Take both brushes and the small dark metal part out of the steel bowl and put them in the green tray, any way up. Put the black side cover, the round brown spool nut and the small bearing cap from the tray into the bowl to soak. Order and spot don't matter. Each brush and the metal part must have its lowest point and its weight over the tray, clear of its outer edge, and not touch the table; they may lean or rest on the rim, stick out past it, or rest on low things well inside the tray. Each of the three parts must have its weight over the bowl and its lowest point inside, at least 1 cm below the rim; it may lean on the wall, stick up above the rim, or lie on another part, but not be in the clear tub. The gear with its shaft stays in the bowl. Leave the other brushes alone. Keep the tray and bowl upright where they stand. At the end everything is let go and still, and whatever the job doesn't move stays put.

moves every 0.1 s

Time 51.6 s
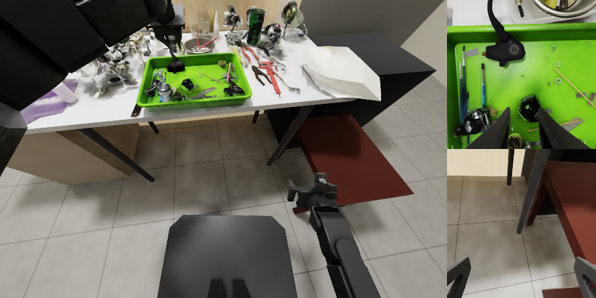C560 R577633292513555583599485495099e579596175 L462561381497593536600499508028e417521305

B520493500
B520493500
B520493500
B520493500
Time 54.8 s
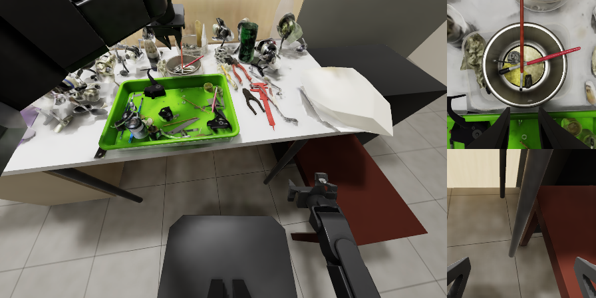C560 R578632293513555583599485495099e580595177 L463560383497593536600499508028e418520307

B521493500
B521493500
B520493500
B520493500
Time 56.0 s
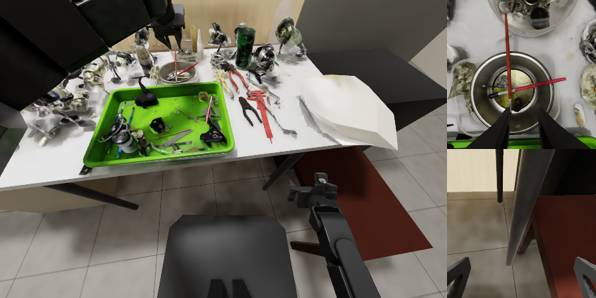C560 R580632291512555583599485495099e583595174 L465560380497593536600499509028e420521303

hold
L497507502
L493514504
L489527507499498500500
L487538507497497499500e501510500
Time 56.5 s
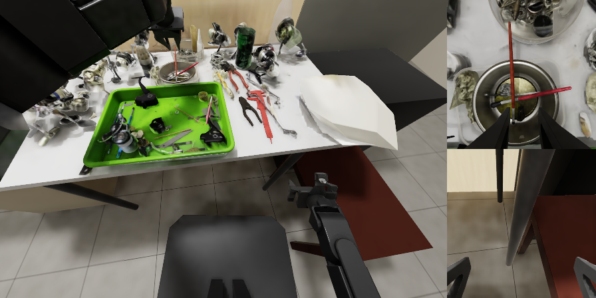C560 R580632291512555583599485495099e583595174 L463564382498592538600499509028e420522303

L486541505496497499500e501510500
L486530506498498502500
L492526504
L494525502
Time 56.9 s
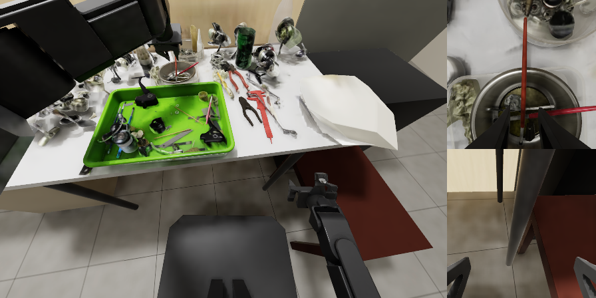C560 R580632291512555583599485495099e583595174 L458573385496593537599499511028e420525304

L497522501
L501517501
L503515500
L503515500
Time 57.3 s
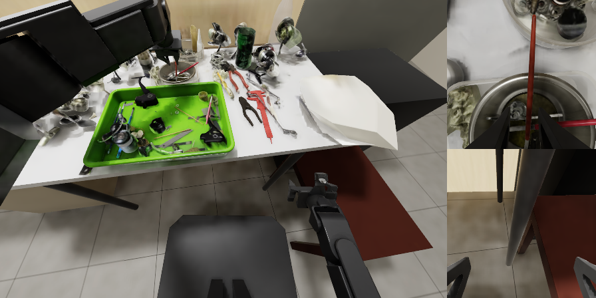C560 R580632291512555583599485495099e583595174 L457577387496593537599500511028e421526304

L502516500
L502516500
L503516500e505503502
L503512499e503501501
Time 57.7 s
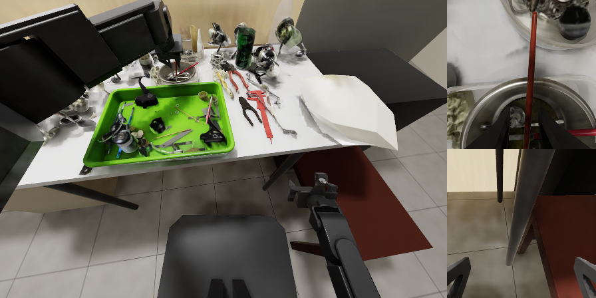C560 R580632291512555583599485495099e583595174 L457580387497593537599498512028e422527304

L501507498
L502504499
L502504499
L502504499
L502504499
L502503499
L501502499
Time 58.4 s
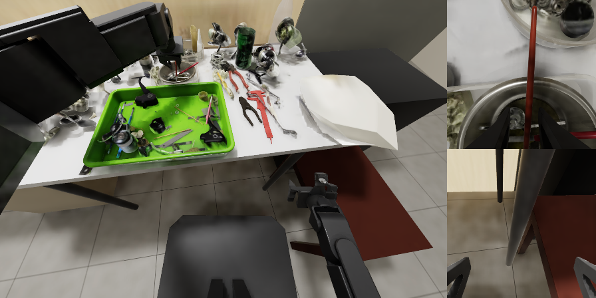C560 R580632291512555583599485495099e583595174 L458581387497593536599499512028e422528304

L500502499
L500502499
L500502499
hold
L500502499
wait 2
L500500500500500500494
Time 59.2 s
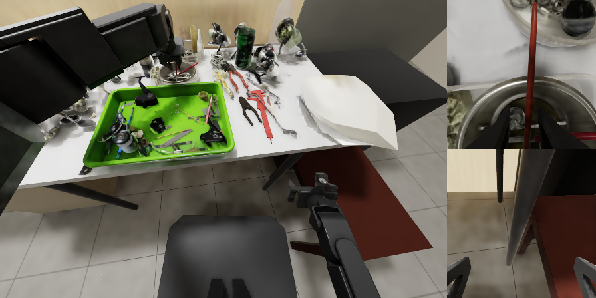C560 R580632291512555583599485495099e583595174 L458581387497593536599499512027e422528304

L500500500500500500494
L500500500500500500488
L500500500500500500488
L500500500500500500490
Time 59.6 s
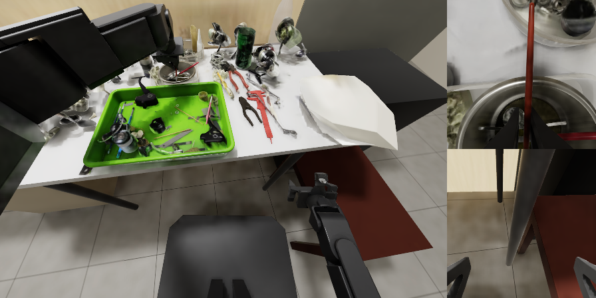C560 R580632291512555583599485495099e583595174 L458581387497593536599499512009e422528304

L500500500500500500494
L500500500500500500495
L500500500500500500495
L500500500500500500495
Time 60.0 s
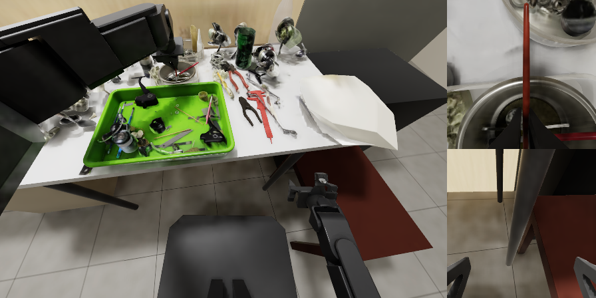C560 R580632291512555583599485495099e583595174 L458581387497593536599499512006e422528304

L500500500500500500495
L500500500500500500504
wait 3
L501494501
L501488501
L502471504
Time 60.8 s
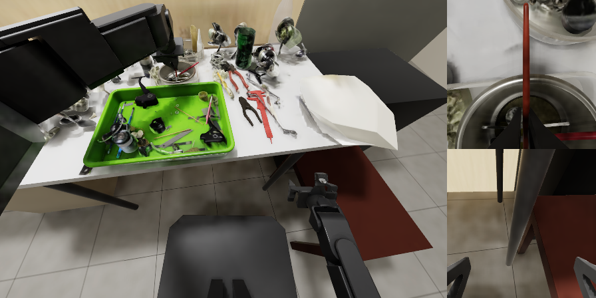C560 R580632291512555583599485495099e583595174 L458581386497594534599499512006e423527304

L502456507
L504447505503502501500
L504449498503503501500
L503468491502510503500
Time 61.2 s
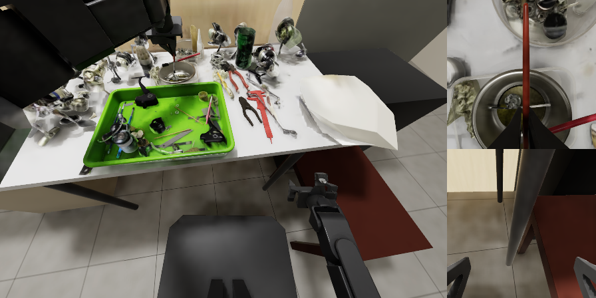C560 R580632291512555583599485495099e583595174 L461567386498594533600500507006e422519305

L501479489501517505500
L495485487500517506500e482480490
L496484486501517505500e483477490
L500483482501519505500
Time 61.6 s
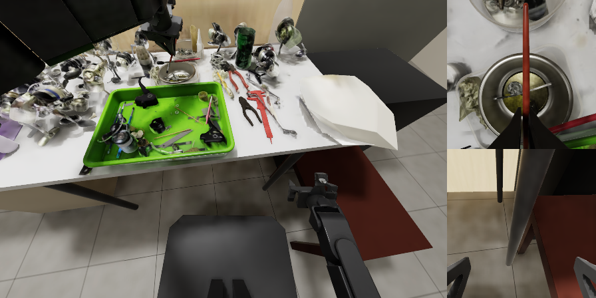C560 R580632291512555583599485495099e583595174 L461565380499595532598507481006e417514302

L501487479500519505500
L501492477499519506500
L502492477500518505500
L501490478501518505500e486481488
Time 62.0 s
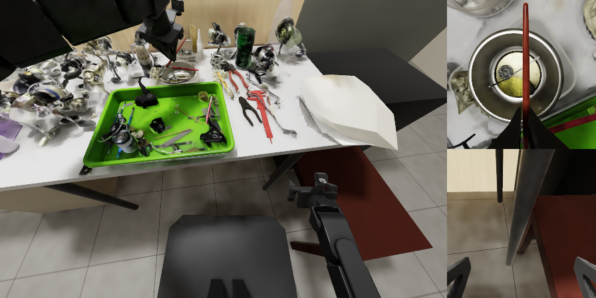C560 R580632291512555583599485495099e583595174 L463566371501596529588513455006e411512298

L500491478501519506500e487478488
L500491478500519506500
L501493478500519505500
L500495477500518505500
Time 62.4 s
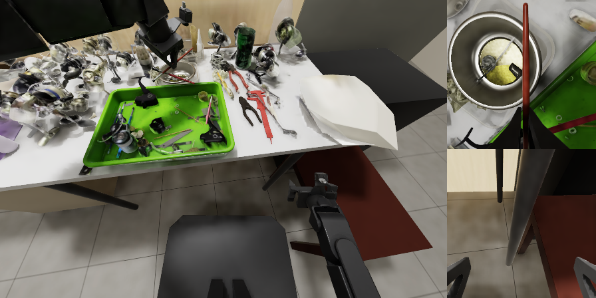C560 R580632291512555583599485495099e583595174 L465566361502596527571517432006e407507295

L500493478500518505500
L500492479500518505500e493480491
L500492480501518506500e495478492
L499492477500518506500
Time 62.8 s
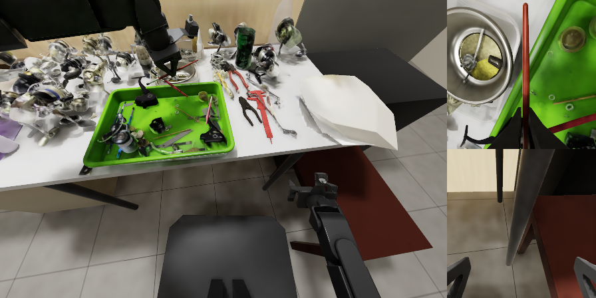C560 R580632291512555583599485495099e583595174 L466567352501597524549521415006e405503293

L501496476500518505500
L500499478500518505500
L501498480500519505500
L500499485500518505500e500485496
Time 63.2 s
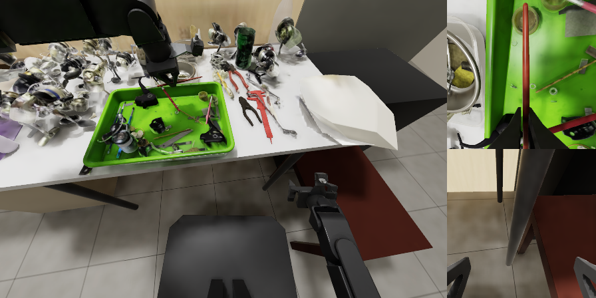C560 R580632291512555583599485495099e583595174 L467570343501598521522520405006e404502291

L499501487500518505500e502485498
L498509489502512505500
L502516489501505501500
L502518488499504501500
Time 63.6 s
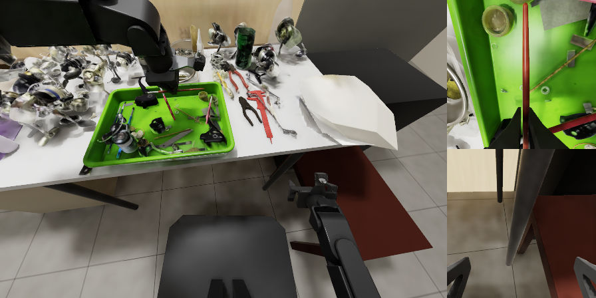C560 R580632291512555583599485495099e583595174 L467574339500598522507522403006e404500291

L499520492
L499515496
L499512498
L500511498
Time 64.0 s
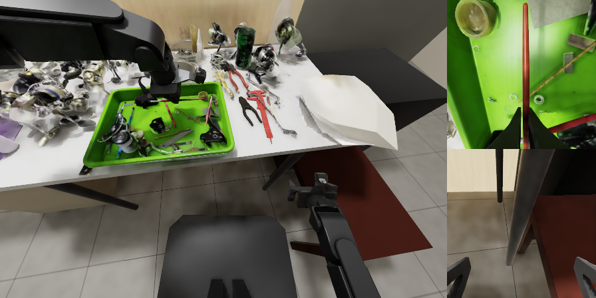C560 R580632291512555583599485495099e583595174 L467581338499598521506521402006e404504292

L499509499
L499507499
L499506500
L499506500
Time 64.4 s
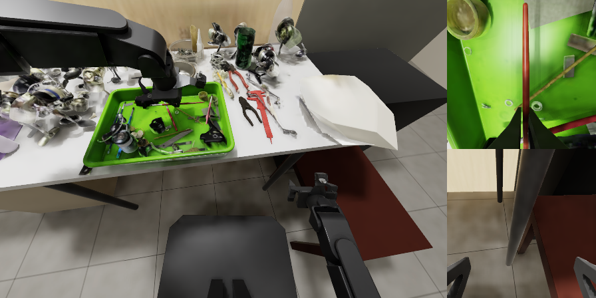C560 R580632291512555583599485495099e583595174 L467584338500598521506521402006e404506293

L499507500
L500504500
hold
hold
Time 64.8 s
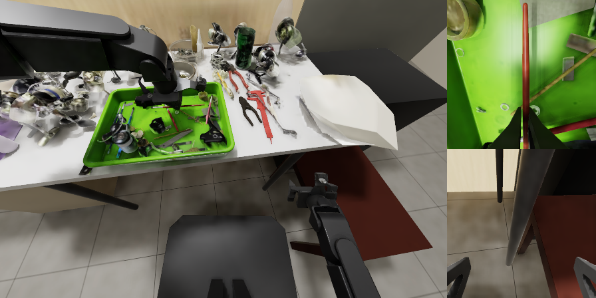C560 R580632291512555583599485495099e583595174 L466586337500598521506521402006e405507293

hold
hold
L500499501501500500521
L500499501501500500521
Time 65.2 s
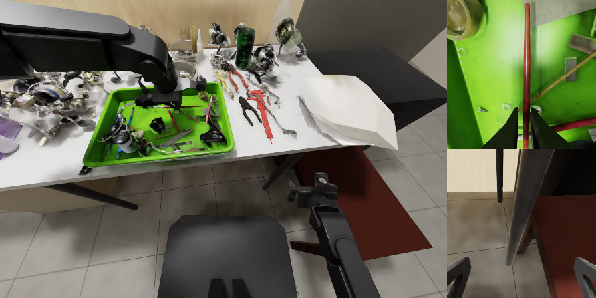C560 R580632291512555583599485495099e583595174 L466585338499598521506521402018e405507293

L500499500500500500514
hold
hold
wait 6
L500491501
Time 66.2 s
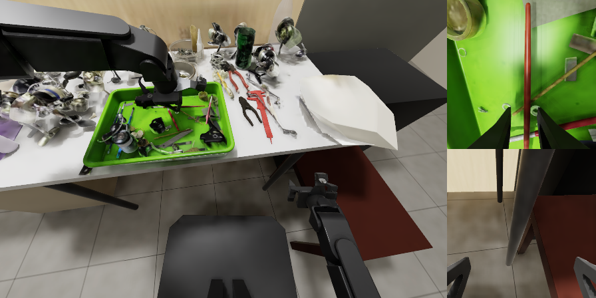C560 R580632291512555583599485495099e583595174 L466585338499598521506521402026e405506293

L500483500
L500468505
L500456509
L500464514503494498500
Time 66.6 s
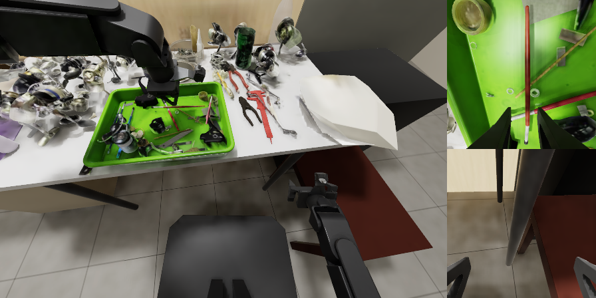C560 R580632291512555583599485495099e583595174 L466576338498598519506519402026e405502292

L500477516502488497500
L497489514500484497500
L499491514501482497500
L501492514500482497500
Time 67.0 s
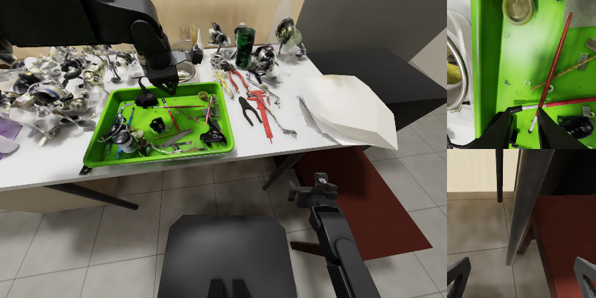C560 R580632291512555583599485495099e583595174 L465572342497598519529519406026e405500292

L502493513500483496500
L501494516500482496500e508493504
L500497515499482496500e509493505
L497498518500482499500
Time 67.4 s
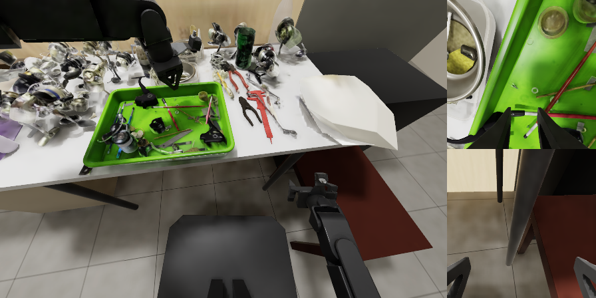C560 R580632291512555583599485495099e583595174 L466572347498599517554515417026e408499293

L497496519500482498500
L497498519500482497500
L499500519500482497500
L499502517499482497500e512498508
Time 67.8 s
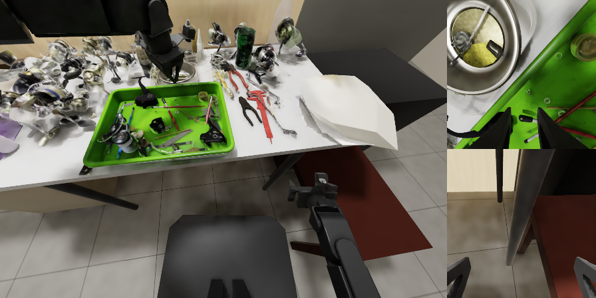C560 R580632291512555583599485495099e583595174 L465571354497599515574513434026e411499296

L501503516499482496500e513499508
L497502517500482498500
L497501517499481497500
L498502517499481497500
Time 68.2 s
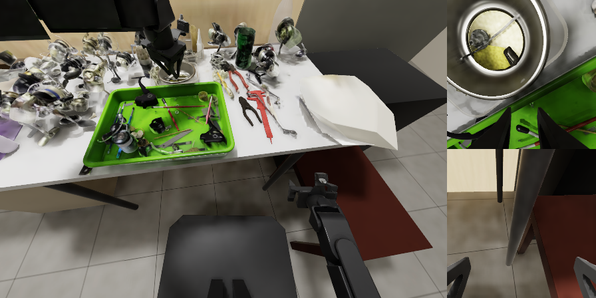C560 R580632291512555583599485495099e583595174 L463572360496599514589510456026e415499299

L500504516499482497500
L501503515499482496500
L500502516499482496500
L501502511499489497500e510499505
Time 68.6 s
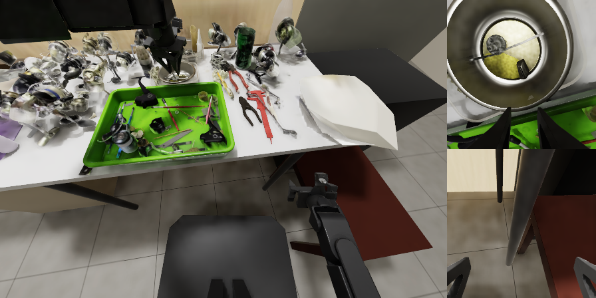C560 R580632291512555583599485495099e583595174 L464573365498599511597505478026e420501301

L501502509499490497500e510498505
L497500510500489499500
L497498512500489498500
L499499508500493498500
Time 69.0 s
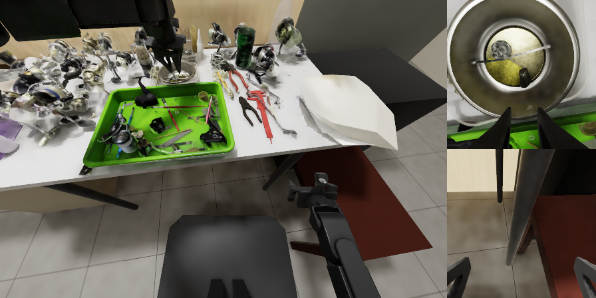C560 R580632291512555583599485495099e583595174 L463573369498599510600503491026e423502303

L500500507500493499500
L501502507499492498500
L502502508499492497500
L501502506500493497500
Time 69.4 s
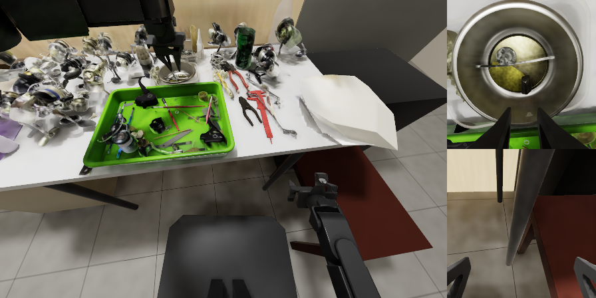C560 R580632291512555583599485495099e583595174 L462574371498599510600502501026e425502304

L501502505500494498500
L502502502499496498500e505498502
L503502501e505498501
L499499502
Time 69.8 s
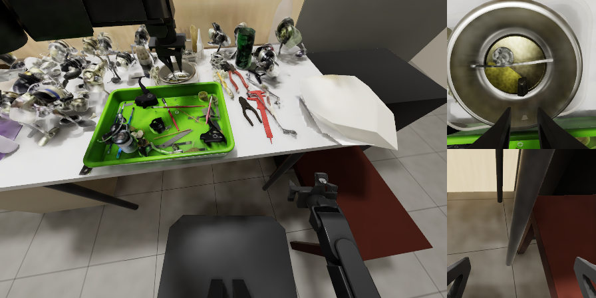C560 R580632291512555583599485495099e583595174 L463575371500600508600499505026e427503305

L498497502
L499497502
L499497502
L499498502
L499498501
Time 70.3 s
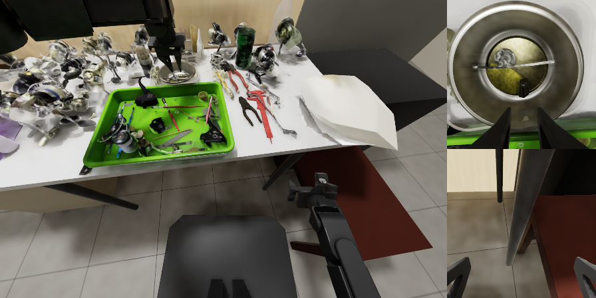C560 R580632291512555583599485495099e583595174 L463575372500600509600499506026e427503305

L500498501
L500498501
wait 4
L500506500
L500513501
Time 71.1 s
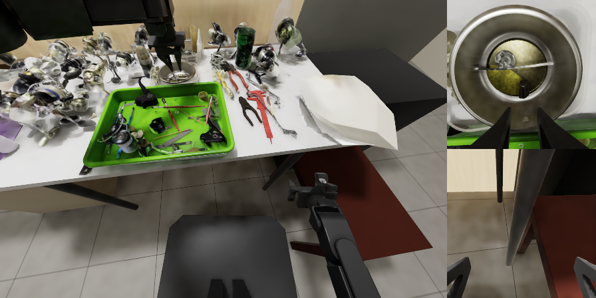C560 R580632291512555583599485495099e583595174 L463574373500599510600499506026e427503305

L500521500
L501527498
L500529496
L500523496
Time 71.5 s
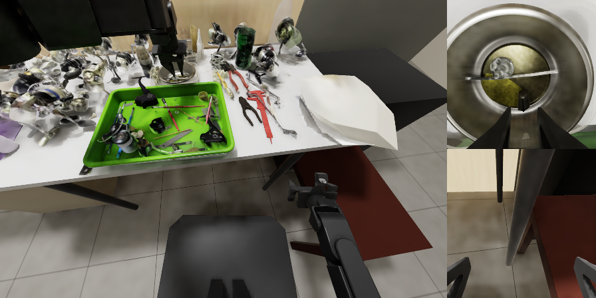C560 R580632291512555583599485495099e583595174 L463580373500599510600499506026e428506306

L500517497
L500516498
L501516497
L500516497
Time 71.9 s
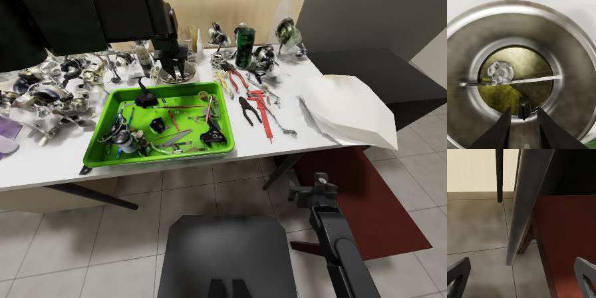C560 R580632291512555583599485495099e583595174 L463584374500599510600499506026e428508306

L500515497
L500515497
L501513496
L501510496
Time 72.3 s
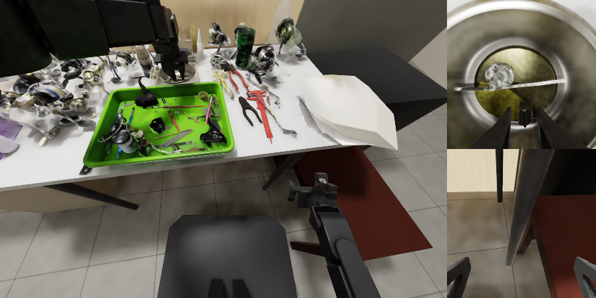C560 R580632291512555583599485495099e583595174 L463586373500599510600499506026e428509306

L501508497
L501508497
L501508497
L500506497
